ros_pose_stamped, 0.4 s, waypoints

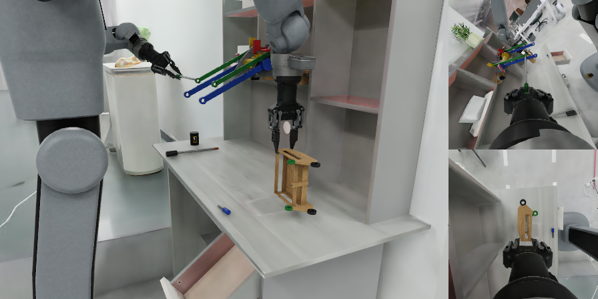R 511 -156 159, 0 0 -100, -100 8 0, 41. L 378 347 316, 50 -71 -48, -70 -1 -72, 15. Camera 25 -881 410, 38 88 -28, 92 -40 0
right_pose: {position: {x: 0.5106, y: -0.1558, z: 0.1587}, orientation: {x: -0.679, y: 0.735, z: -0.001, w: 0.001}}
right_gripper: {position: 0.0413}
left_pose: {position: {x: 0.3783, y: 0.3465, z: 0.3162}, orientation: {x: -0.495, y: 0.705, z: -0.508, w: 0.001}}
left_gripper: {position: 0.0150}

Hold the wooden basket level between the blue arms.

right_pose: {position: {x: 0.5062, y: -0.1427, z: 0.1887}, orientation: {x: -0.642, y: 0.764, z: 0.064, w: 0.005}}
right_gripper: {position: 0.0000}
left_pose: {position: {x: 0.3785, y: 0.3466, z: 0.3163}, orientation: {x: -0.496, y: 0.705, z: -0.507, w: 0.001}}
left_gripper: {position: 0.0000}
